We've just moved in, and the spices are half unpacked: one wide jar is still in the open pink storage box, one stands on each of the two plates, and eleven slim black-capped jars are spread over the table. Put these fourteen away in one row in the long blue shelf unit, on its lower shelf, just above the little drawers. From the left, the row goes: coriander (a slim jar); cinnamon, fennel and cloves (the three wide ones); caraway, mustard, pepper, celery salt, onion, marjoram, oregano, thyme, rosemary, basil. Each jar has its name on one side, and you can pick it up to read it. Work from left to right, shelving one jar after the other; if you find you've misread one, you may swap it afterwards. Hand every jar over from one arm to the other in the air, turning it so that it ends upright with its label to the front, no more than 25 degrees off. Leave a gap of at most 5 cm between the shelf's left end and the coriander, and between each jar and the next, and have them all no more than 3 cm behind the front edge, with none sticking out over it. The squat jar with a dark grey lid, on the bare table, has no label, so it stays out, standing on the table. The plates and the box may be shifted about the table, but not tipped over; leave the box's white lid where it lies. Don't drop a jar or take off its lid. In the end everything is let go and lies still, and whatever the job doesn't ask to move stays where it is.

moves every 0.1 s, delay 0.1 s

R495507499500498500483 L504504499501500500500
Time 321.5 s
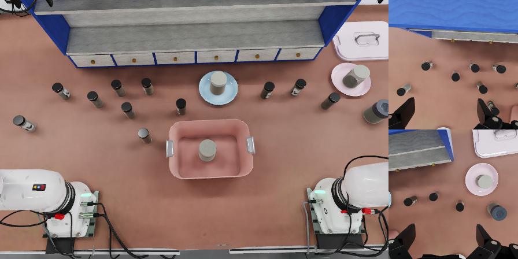C570 R647640404495600496599505490089e640590291 L381638399498600498600502509089e376590284

R489514498500496500483 L508509498503500500500
R480525497501493500483 L515515497504500500500
R474533496501490499500 L520520494506500500500
R477528493501491499500 L518517490505500500500
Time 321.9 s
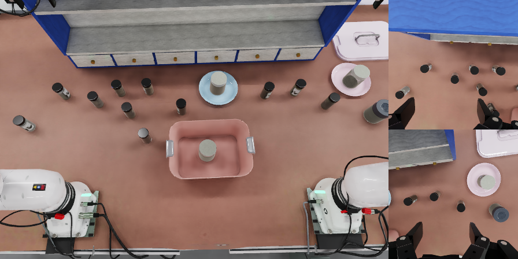C570 R644644405495600495600505493072e640590291 L383640401498600500600502508089e376590283

R476528490502490499500 L520518486506499500500
R476527487502489499500 L521518485507499500500
R476527486503489499500 L522520485508499500500
R473530485503489499500 L524523484509499500500
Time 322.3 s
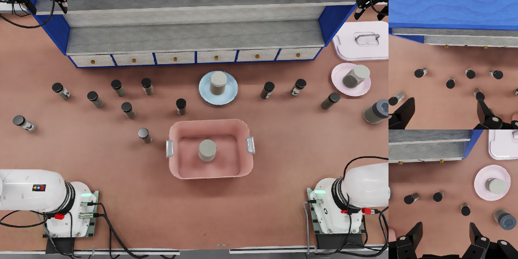C570 R635656405496600495600505503072e638590290 L389647401498600506600501507089e377590278

R472532486503488499500 L525524483509499500500
R474531486503488499500 L524524483509499500500
R474532486502488499500 L524524482509499500500
R474532487502488499500 L524524483509499500500
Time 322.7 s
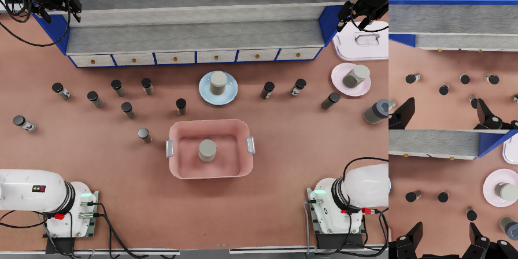C570 R627667403496600495599504513072e637590288 L397654399498599514600501506089e378589272

R475530487503488499500 L522523484509499500500
R474531488503488499500 L522524484509499500500
R474531488503488499500 L522524484509499501500
R475530488503488499500 L521522485509499501500
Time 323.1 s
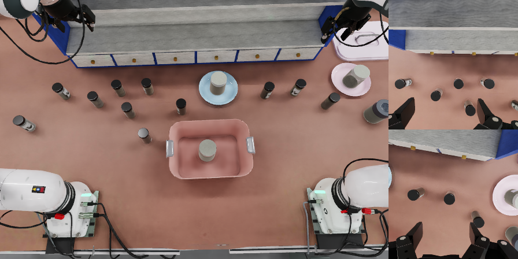C570 R618678401497600495597504523072e636590287 L404662398499598521600500505089e378589267

R475530489503488499500 L521522485509499501500
R474531489503488498500 L520522486510499501500
R475531491502488498500 L518521486510499502500
R475532492502488498500 L518522486510499502500
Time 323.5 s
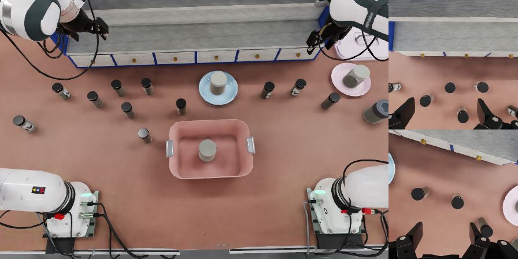C570 R609688398498600496594503533072e635590287 L413670396499596528600499505089e379590263

R475534494502487498500 L518521486510499502500
R476534496502488498500 L517520487510499502500
R475536497502488498500 L517520487510499502500
R475537498502488498500 L518521488510499502500
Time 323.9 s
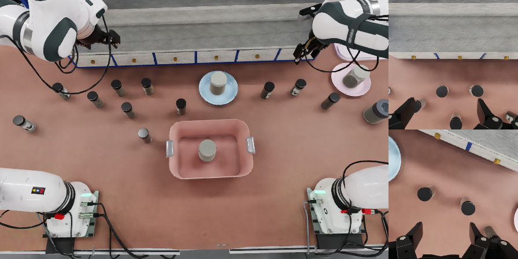C570 R601699396498600497590503543072e634590289 L420677394499594535600499504089e380590261

R476535498502488498500 L517519488510499502500
R477536498502488498500 L518520488510499501500
R476537498502488498500 L518520489510499501500
R479534498502489499500 L515519491509499501500
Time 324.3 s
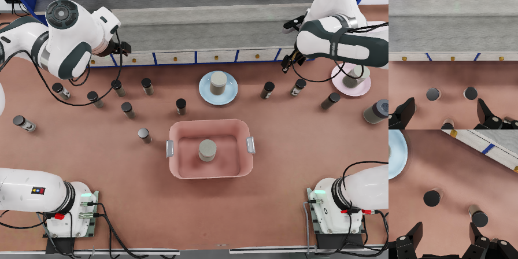C570 R594708394499600498586502551072e632591293 L427684392499591542600499504089e382590261

R479536498501489499500 L514519492509499502500
R480538499501489499500 L514519495509499502500
R482534500502490498500 L512517497508499501500
R485533500502492498500 L511517498507499501500
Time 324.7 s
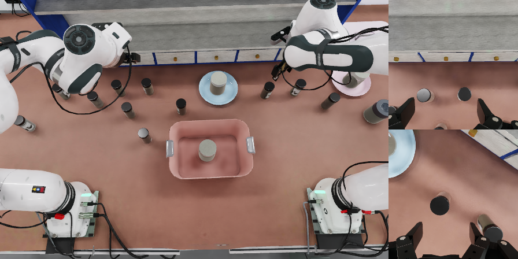C570 R587721393499600498581502559072e629593300 L434691389498587550600500503089e384590261

R488529500502493498500 L509515500506500500500
R491524501501494499500 L508513501505499500500
R493520501501495499500 L506511501505499500500
R495512502502496499500 L503507501504499500500
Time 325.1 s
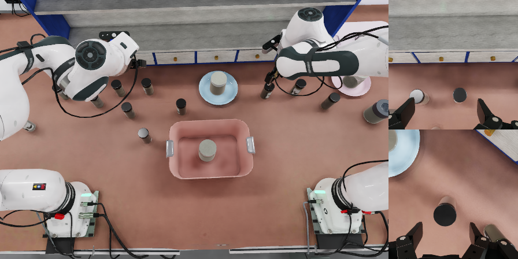C570 R583729392499600498578502563072e627595305 L437695389498585553600500503089e387591262

R497510502502496499500 L503506501503499500500
R498509502502497499500 L502505501503499500500
R499509501501497499500 L502505501503500500500
R499510501501497498500 L502506501503500500500
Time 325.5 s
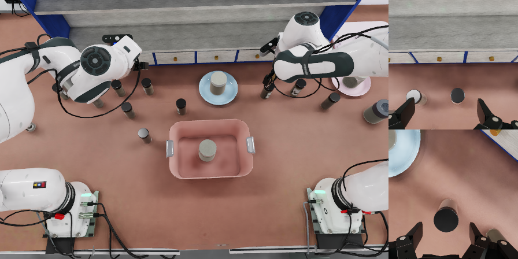C570 R583732392499600499577502564072e626596307 L439696389498584555600500503089e388591262

R499510501501497498500 L502506501503500500500
R498511502502497499500 L502506501503499500500
R498508502 L502505501503499500500
R499505502 L501503501
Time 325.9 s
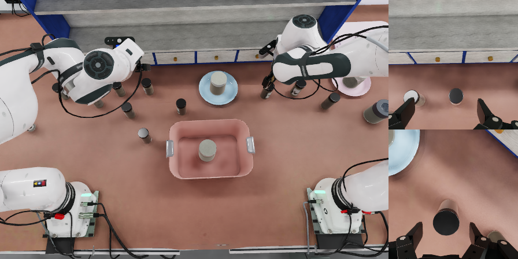C570 R582735392499600499576502565072e625597308 L440698388498583556600501502089e389591263

R500502501 L499502501
L498501502
L498501502
L498501502
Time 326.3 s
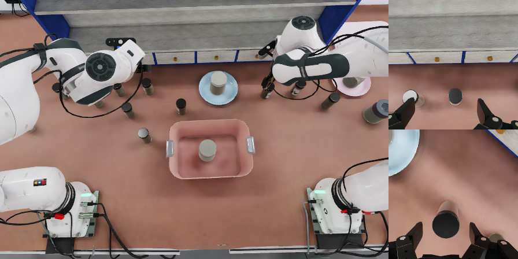C570 R582736393499600499576501565072e625597309 L440698389498582557600501502089e390591263

L498501501
hold
hold
hold
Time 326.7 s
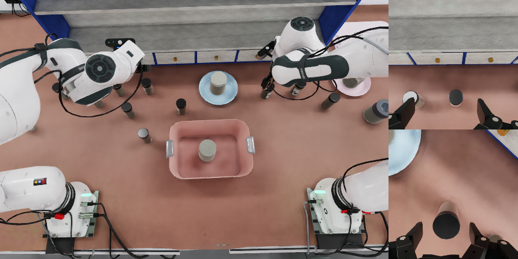C570 R582736393500600500575500566072e625597309 L440698389498582557600500503089e390591263

hold
hold
hold
hold
R500505499 L504500499500500500483
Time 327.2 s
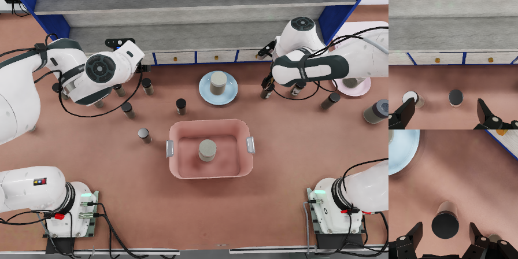C570 R582736393500600500575500566072e625597309 L440698389498582557600500503089e390591263

R500511498 L508500498499500500483
R500515498 L514502497499501500484
R499517499 L519502497498501500500
R499517500 L527503497497501500500
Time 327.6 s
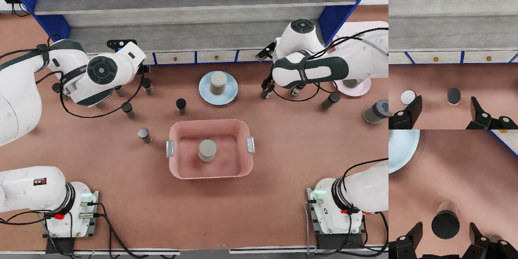C570 R583738392500600501574500567072e625597310 L442699387499582557600500502072e390591264

R498515501 L532504498496501500500
R498511502 L538505498495501501500
R498508502 L543507498494501501500
R498506502 L546507498494502500500
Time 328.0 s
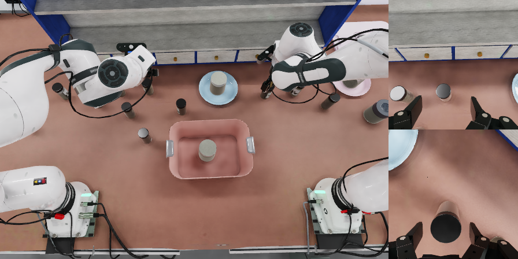C570 R583741392500600500574500567072e624598311 L452700385500583556600500500072e391591267

R498504503 L548508499494502500500
R499504503 L548508499495503500500
R499504503 L548509499496503500500
R498504502 L549509498497503499500
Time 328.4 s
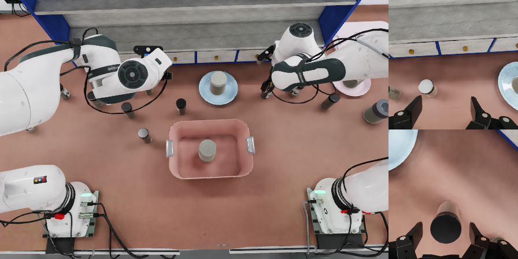C570 R583741392500600500575500566072e624598311 L465703383501584554600501497072e391591277

R498503502 L549509498498503499500
R498502503499501500460 L549509497500504499500
R498501503500501500460 L550510496501504499500
R499499503500500500460 L551512494503505499500
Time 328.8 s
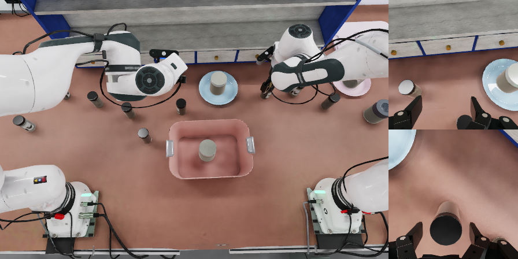C570 R582742392500600500575500566056e624599312 L477705382505583556600500492072e389593289

R499499502500500500460 L551513494506506500500
R500491501499502500460 L548513495508507500500
R500484500499503499460 L545513496510507499500
R499469499499507499460 L539512498511506499500
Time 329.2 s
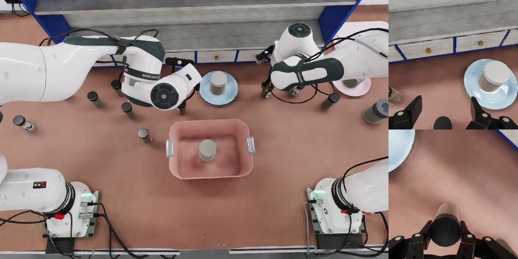C570 R582741393500600500576500565044e624599312 L491708379511577563599499483072e391596300

R499456498499510500490 L533511500512505499500
R499456496500508500490 L524508502509503500500
R495451493500510500490 L520507503509503500500
R490449490500513501490 L518505504509503499500
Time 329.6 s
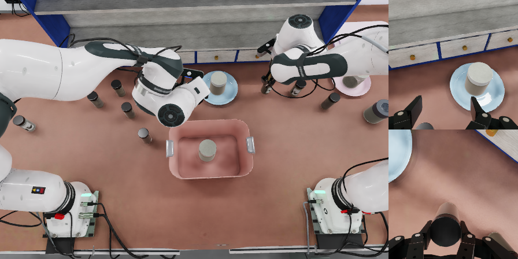C570 R581732395501600501581498558044e625597309 L499710378517570570597499477072e394599305

R485447489499515501490 L517505504510503499500
R476449489499517502490 L517506502510502499500
R469453489499519503490 L517506501510502499500
R466459489498518503490 L516506501510502499500
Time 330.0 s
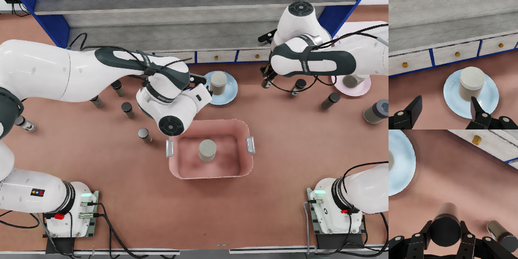C570 R576719395503600502590496544044e625595303 L503711378522562575596499473072e396601307

R460467489498518503490 L515506502510503498500
R456473490497519503490 L514507502511503498500
R453478491497518503490 L512507502510502498500
R450484493497518503490 L508507502507501500500
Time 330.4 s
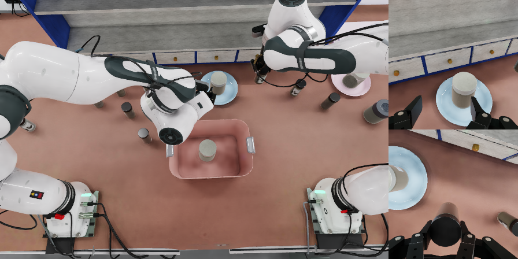C570 R565711394503600503596496526044e624595302 L507712378528553580595498468072e398603309

R448490495497518503490 L504506501505500501500
R447495496496517503490 L502503502503499501500
R447496498496517503490 L500501503503498501500
R447496499497517502490 L500501503503498501500
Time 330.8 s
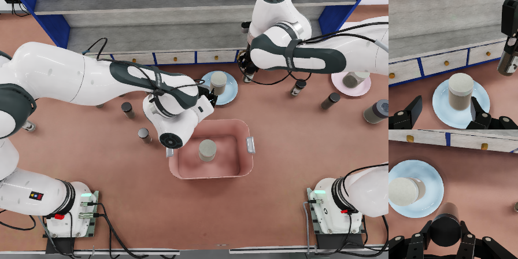C570 R551709393502600503600498508044e619597305 L508713377529552581594498467072e399604310

R447495499497517502490 L500501503503498501500
R448494499497516501490 L501502501
R448493500497516501490 L502502500
R451493501498516501490 L502501501
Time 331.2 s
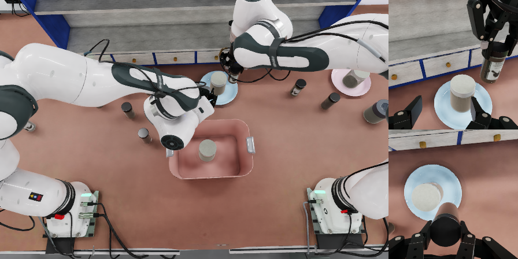C570 R535708392500600501599500490044e614601310 L508713378528550582595500468072e400604310

R455493502498514500490 L501501502
R462494502498512500490 L501500502
R468494502498510500490 L501500502
R474494503499508500490
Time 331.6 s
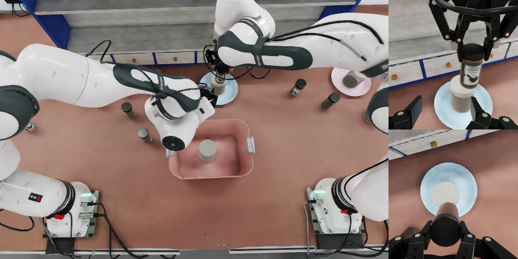C570 R523707392500600501597500476044e608605313 L508713378527549583595500469072e401604310

R483494502499505500490
R486494501499504500490
R489494501499503499490
R489494500499503499490
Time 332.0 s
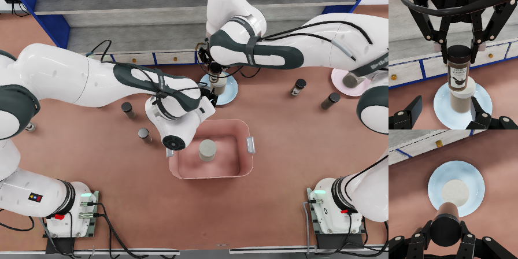C570 R518707392500600501595500470044e605607315 L509713378527549582595500469072e401604310

R489494500499503500490
R488494500499503500490
R489494500499503500490
R491494500
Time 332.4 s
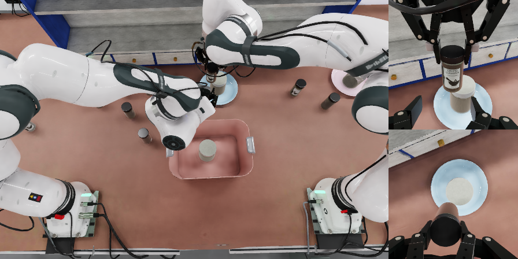C570 R515706392500600501594500466044e604609316 L509713378527549582595500469072e401604310

R494495500
R497495500
R499495500
R500495500
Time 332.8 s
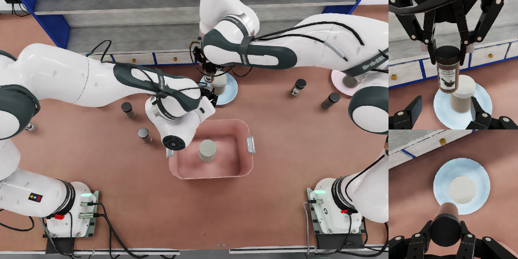C570 R514707392500600500594500465044e603610317 L509713378527549582595500469072e401604310

R500494500
R499495500
R499497500
hold
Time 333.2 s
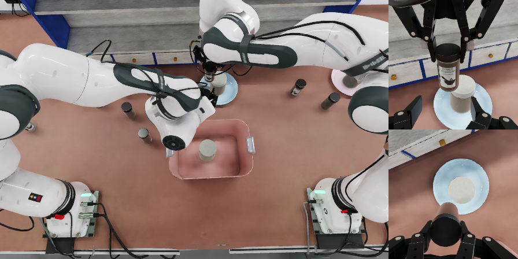C570 R514705392500600500594500465044e603610317 L509713378527549582595500469072e401604310

hold
hold
hold
hold
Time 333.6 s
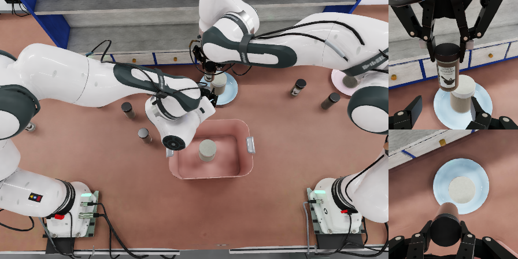C570 R514705392500600500594500465044e602610317 L509713378527549582595500469072e401605311

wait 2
L502501507
L504502515
L507503524
L510506531
L511508532
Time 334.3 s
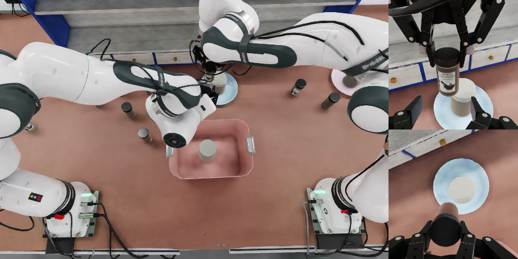C570 R514705392500600500594500465044e602610317 L510712382527549583595500469072e401606312

L511510531498500501500
L511510527
L510509524
L509507519
